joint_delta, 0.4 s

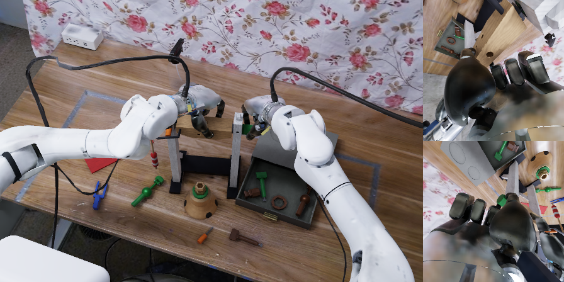R joints 29 -68 -84 -112 0 -8 36, 602 -133 297, -8 24 -97, -95 -31 0, 23, tips 2 -155 237, 2 -188 239, 9 -149 145, 31 -152 138, 49 -153 126. L joints -7 30 70 -118 46 58 -62, 580 -42 299, 3 -20 -98, 100 7 1, 41, tips -35 147 228, -35 200 226, -17 159 128, 3 162 122, 21 171 111. Camera -113 -283 1311, 53 19 -83, 33 -94 0

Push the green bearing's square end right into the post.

R499503500498500501498492i500499500m500500500 L495502505498493504505486t500500500i500500500l500500500
